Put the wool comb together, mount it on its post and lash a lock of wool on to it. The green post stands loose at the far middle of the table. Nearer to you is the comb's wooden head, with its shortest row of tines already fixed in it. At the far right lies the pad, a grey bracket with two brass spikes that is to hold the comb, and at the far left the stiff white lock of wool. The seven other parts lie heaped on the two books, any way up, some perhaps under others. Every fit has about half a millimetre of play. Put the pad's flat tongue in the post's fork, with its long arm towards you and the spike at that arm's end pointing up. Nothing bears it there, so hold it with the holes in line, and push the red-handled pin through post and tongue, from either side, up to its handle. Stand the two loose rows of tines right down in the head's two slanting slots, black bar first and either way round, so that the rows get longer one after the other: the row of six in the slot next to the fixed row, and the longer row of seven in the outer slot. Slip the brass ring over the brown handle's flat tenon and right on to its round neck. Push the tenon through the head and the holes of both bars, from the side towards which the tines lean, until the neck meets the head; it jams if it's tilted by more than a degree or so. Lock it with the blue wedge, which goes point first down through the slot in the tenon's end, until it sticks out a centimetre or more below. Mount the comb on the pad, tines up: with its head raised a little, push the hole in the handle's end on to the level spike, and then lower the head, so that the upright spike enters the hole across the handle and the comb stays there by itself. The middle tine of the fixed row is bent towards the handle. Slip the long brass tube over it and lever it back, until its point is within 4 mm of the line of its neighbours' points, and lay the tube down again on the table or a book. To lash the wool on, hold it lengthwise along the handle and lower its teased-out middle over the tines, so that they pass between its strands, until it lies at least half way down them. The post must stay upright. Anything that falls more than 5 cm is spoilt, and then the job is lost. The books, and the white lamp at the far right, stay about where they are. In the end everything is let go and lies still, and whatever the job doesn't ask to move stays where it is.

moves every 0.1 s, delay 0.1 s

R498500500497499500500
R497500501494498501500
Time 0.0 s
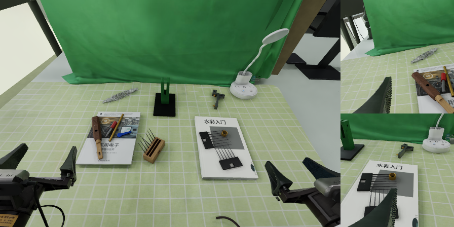C548 R578594291490525596599497511100 L430585293492507599598518506100

R493500502487497501500
R490497504482496502500
R488497506478495501500
R487499508476495501500
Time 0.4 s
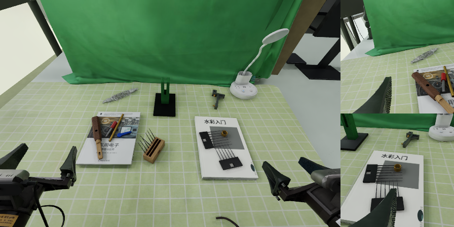C548 R575594292485542590599500516100 L430585293492507599598518506100

R486501509475495500500
R485503510475496500500
R484505511475496499500
R484506513475497498500
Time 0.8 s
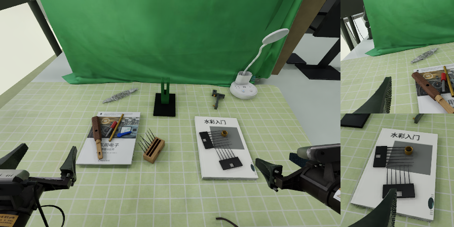C548 R570595295480565573598506521100 L430585293492507599598518506100

R485509514475497496500
R485511514475497496500
R485514514475498495500
R484516514475498494500
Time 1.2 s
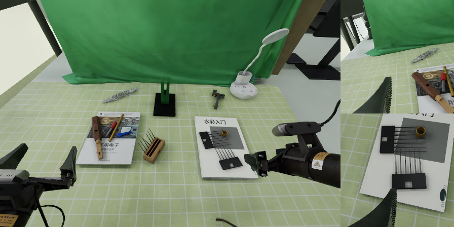C548 R565599299481584551597508522100 L430585293492507599598518506100

R482519514476498493500
R484519513478498492500
R490515509484499493500
R492513507487500494500
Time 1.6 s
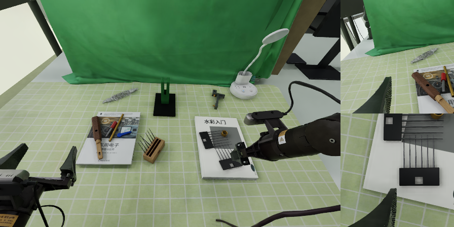C548 R559605303487595527597507522100 L430585293492507599598518506100

R493512506489500495500
R494512506490499495500
R495510505491499495500
R496508504493499496500
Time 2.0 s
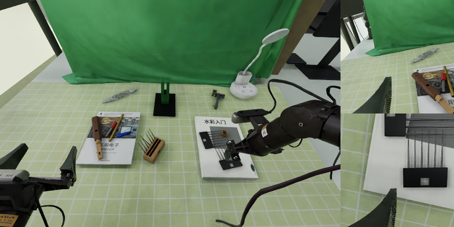C548 R557608304491598517597505522100 L430585293492507599598518506100

R497506503495500497500
R498506503495500497500
R497506503495500496500
R497507503494499496500
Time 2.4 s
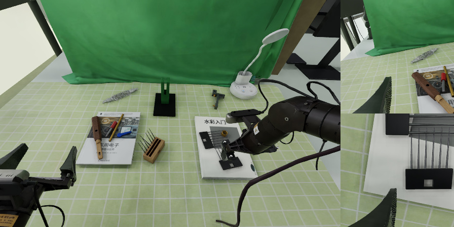C548 R556611305494599511598504522100 L430585293492507599598518506100

R498505503496499497500
R500503502497500498500
hold
hold
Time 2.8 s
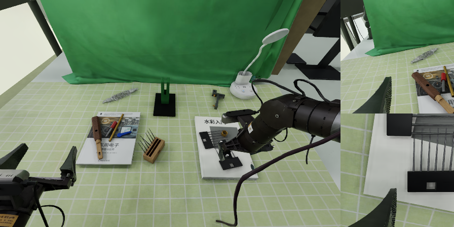C548 R555612306495600508598503522100 L430585293492507599598518506100

hold
hold
hold
hold
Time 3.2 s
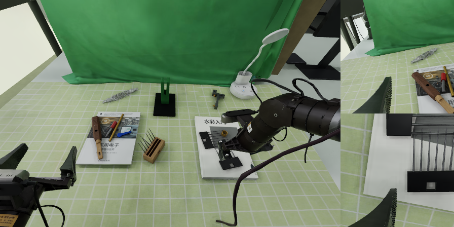C548 R555612306496600507598503522100 L430585293492507599598518506100

hold
hold
hold
R500505501500499500486
R500511501500499500486
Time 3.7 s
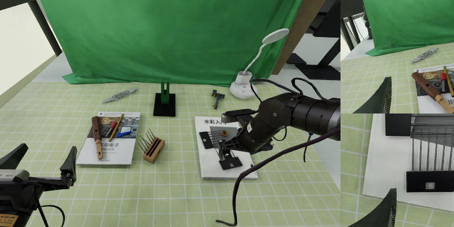C548 R555612306496600507598502522093 L430585293492507599598518506100

R499519502499498499493
R499524502
R499524502
R499519502500498500500
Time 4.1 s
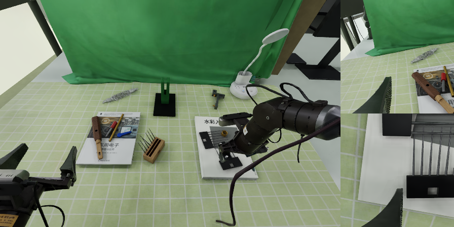C548 R555619306498600505598501522086 L430585293492507599598518506100

R499516502
R499513501
R500512500
R500511500
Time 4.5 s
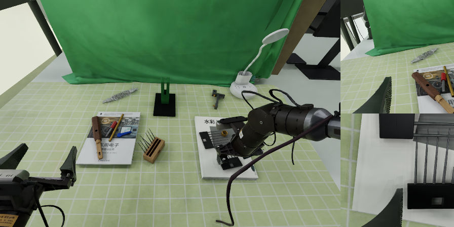C548 R555622307498600504597501522086 L430585293492507599598518506100

R500511500
R499510500
R499509500
R499507500
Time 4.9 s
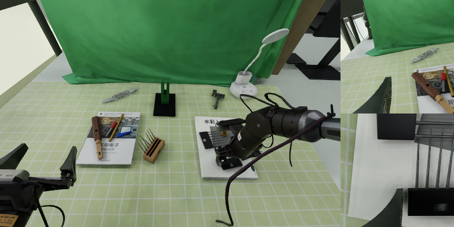C548 R555625307498600504597501523086 L430585293492507599598518506100

R500504499
R500503499
R500502499
R500502499
R500502499
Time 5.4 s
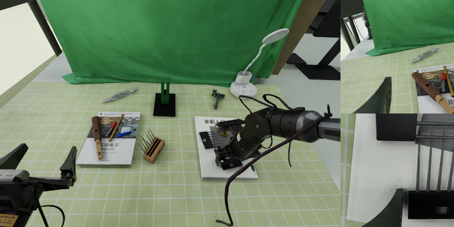C548 R555626307498600504597501523086 L430585293492507599598518506100

R500502499
hold
hold
R500501500500500500460
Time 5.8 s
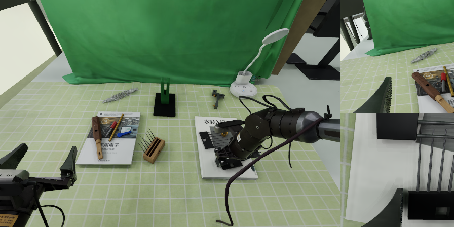C548 R555626307497600505597501524086 L430585293492507599598518506100

R500501500500500500460
R500500499499500500460
R500500499499500500460
R500500499499500500460
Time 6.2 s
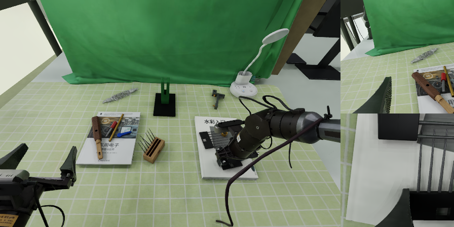C548 R555626307497600505597501524073 L430585293492507599598518506100

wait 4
R501499496
R502499493
R503492488
R504485484
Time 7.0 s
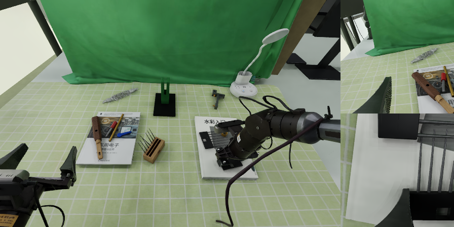C548 R555626306497600505597501525073 L430585293492507599598518506100

R499479494504499501490
R493475506508498502490
R484479522514495504490
R478482534518493505490
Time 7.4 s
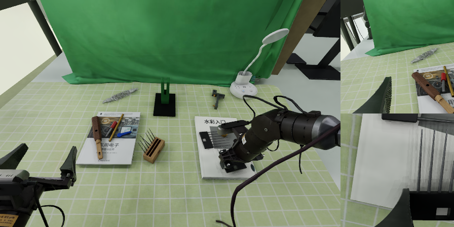C548 R554621304496600508596502527073 L430585293492507599598518506100

R481486532517494505490
R478486535519493506490
R474486536520492506490
R477487532517493505490
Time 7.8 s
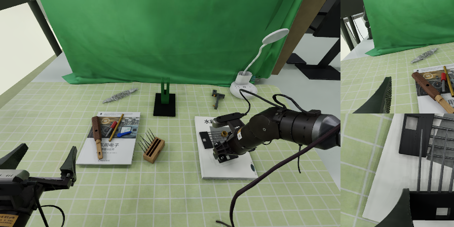C548 R548619313490597524594501535073 L430585293492507599598518506100

R473484532518492506490
R470482534519491507490
R474484529517492506490
R470482528518491507490
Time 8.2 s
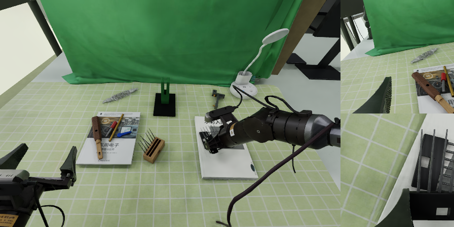C548 R541616322482591538590500543073 L430585293492507599598518506100

R465480527519489507490
R470482523516491506490
R466480522517490508490
R462479521518489509490
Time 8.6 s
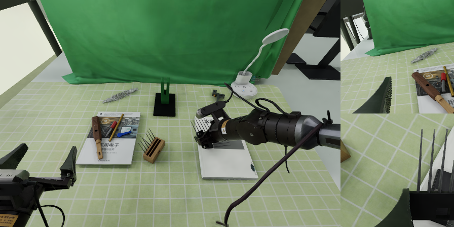C548 R532614327473583548586498552073 L430585293492507599598518506100

R468481517515491508490
R464481514516489509490
R459480512517487510490
R467482510514490509490
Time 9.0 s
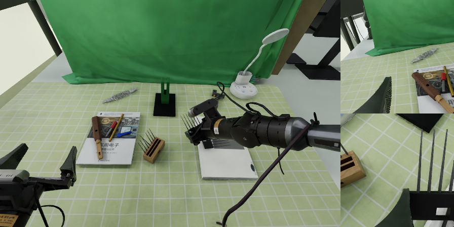C548 R522611331461573556580496560073 L430585293492507599598518506100

R464484505514488509490
R459485501515486510490
R466487500512488508490
R463488495512487509490
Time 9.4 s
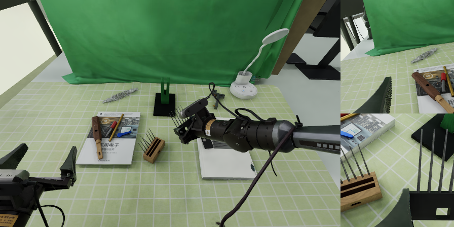C548 R511609332448562558571494570073 L430585293492507599598518506100

R460489491513485510490
R466490492511488509490
R464492487511486510490
R462493483510485511490
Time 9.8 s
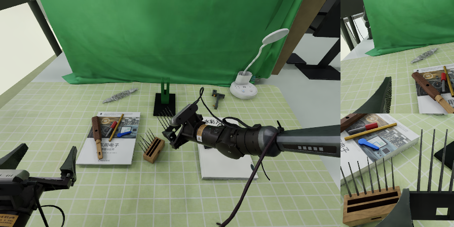C548 R502609330438554557563492577073 L430585293492507599598518506100

R466493484509486510490
R469493482508487510490
R473492482507488509490
R476493483506489509490
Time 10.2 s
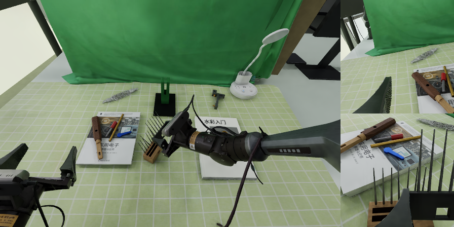C548 R492611324425544550552491585073 L430585293492507599598518506100

R478493485506491508490
R484492489504493507490
R487494492504495506490
R490495494503496505490
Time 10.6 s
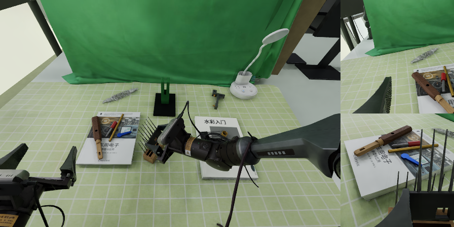C548 R487612321420538546546491588073 L430585293492507599598518506100

R490497494503496505490
R491497494502496505490
R491496495502497505490
R492496496502498504490
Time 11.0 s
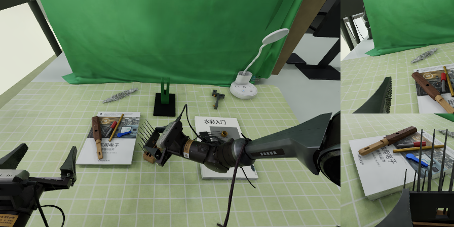C548 R486614320418537544544491589073 L430585293492507599598518506100

R493497497502498504490
R495495499502498504490
R496492500502499504490
R496490500502499504490
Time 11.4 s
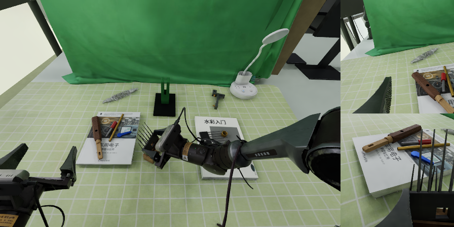C548 R485616319417536543542491590073 L430585293492507599598518506100

R496489500502499503490
R496489500502499503490
R496490500502499503490
R496490500502500503490
R497491500501500503490
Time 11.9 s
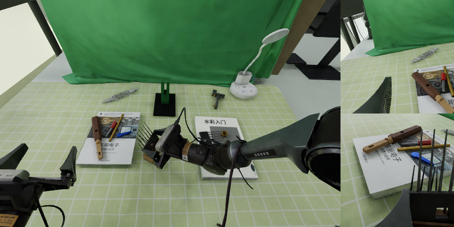C548 R484615319417536543542491590073 L430585293492507599598518506100

R498493501
R499494501
R499496501
R499498501
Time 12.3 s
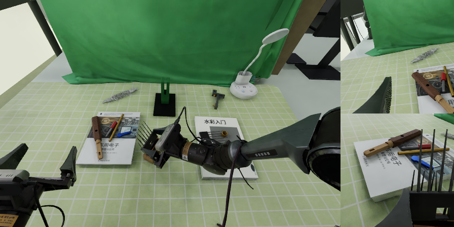C548 R484614319416534543542490590073 L430585293492507599598518506100

hold
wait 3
R501502499
R501503499
R502505498
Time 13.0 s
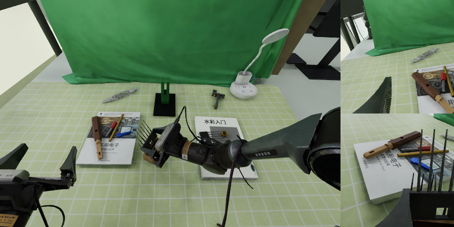C548 R484613319416533543542490590073 L430585293492507599598518506100

R503507498
R504510498
R505512497
R505513498499500497490
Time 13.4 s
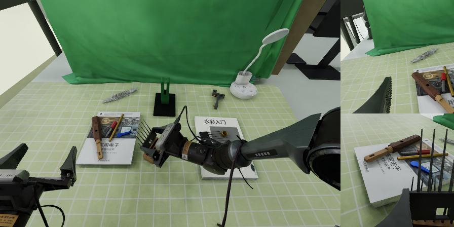C548 R483613319415531543542491590073 L430585293492507599598518506100

R504511498499500497490
R503510498
R503510498
R502511498
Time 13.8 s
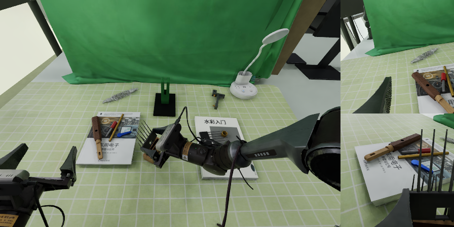C548 R484613319415531543542491590073 L430585293492507599598518506100

R501510499
R500508499
R499505500
R499504500
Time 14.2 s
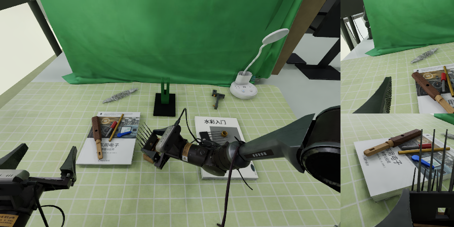C548 R484615319416533543542491590073 L430585293492507599598518506100

R499502500
R499502499
R499502498
R499502496
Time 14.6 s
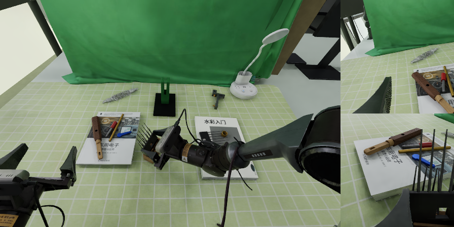C548 R484616318416533543542491590073 L430585293492507599598518506100

R499502495
R499502495
R500502496
R500502496
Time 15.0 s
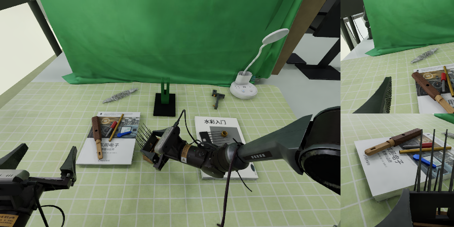C548 R483616318416533543543490590073 L430585293492507599598518506100

R500502497
R501502497
R501502498
R502503499
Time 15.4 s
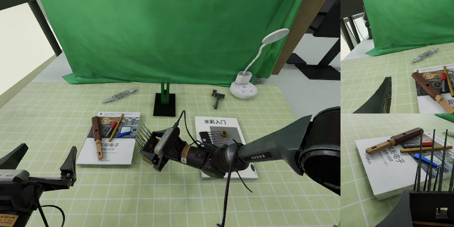C548 R484616317416534543543490590073 L430585293492507599598518506100

R502504500
R503505500
R503505500
R502504500
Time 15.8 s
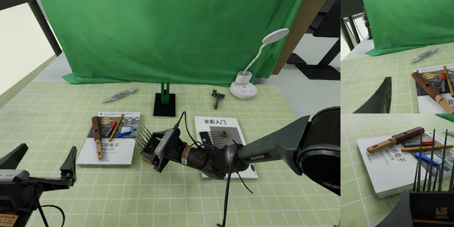C548 R484617317416533543542491590073 L430585293492507599598518506100

R502504501
R502504501498501500490
R503505502497502501490
R503506502495503502490
